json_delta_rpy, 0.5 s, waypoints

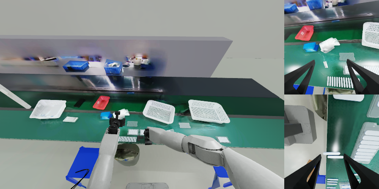R 483 2 27, 0 0 -100, 100 4 0, 62. L 604 280 250, 79 7 -61, -1 -99 -12, 89. Base. Camera 157 59 1014, 71 0 -70, 0 -100 0

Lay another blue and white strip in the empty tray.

{"right": {"position": {"x": 4.4, "y": 0.2, "z": -3.4}, "rotation": {"roll": 0.0, "pitch": -0.9, "yaw": -0.1}, "grip": 0.70}, "left": {"position": {"x": 0.0, "y": 0.0, "z": 0.1}, "rotation": {"roll": 0.0, "pitch": 0.1, "yaw": 0.0}}, "base": {"forward": -0.2, "left": 0.1, "turn_left": 0.0}}
